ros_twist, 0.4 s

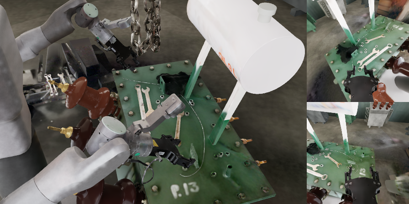R 459 -227 159, 80 10 -58, 14 -99 1, 70. L 460 273 123, 57 -44 -69, -68 -73 -10, 35. Camera 211 -718 812, 24 72 -66, 95 -32 0

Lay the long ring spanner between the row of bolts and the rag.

right_twist: {linear: {x: 0.000, y: 0.000, z: 0.000}, angular: {x: 0.00, y: 0.00, z: 0.00}}
right_gripper: {position: 0.070}
left_twist: {linear: {x: -0.010, y: -0.133, z: -0.051}, angular: {x: 0.33, y: 0.22, z: -0.98}}
left_gripper: {position: 0.034}
